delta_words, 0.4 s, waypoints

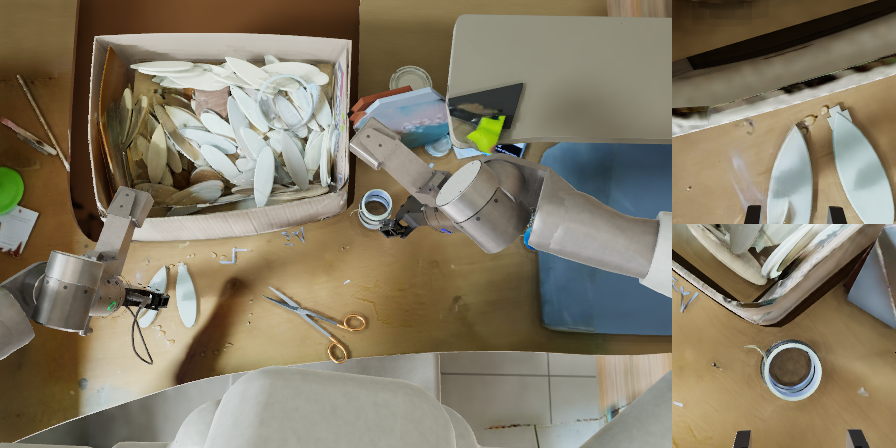R 94 948 244, -26 94 22, 66 0 75, 57. L -290 1047 131, 12 99 10, 96 -10 -25, 40. Camera 1080, 0 97 23, 100 0 0

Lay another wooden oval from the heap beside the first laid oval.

R right 0 open 1 L up 139 away 44 tipaway 3 tipright 10 open 1
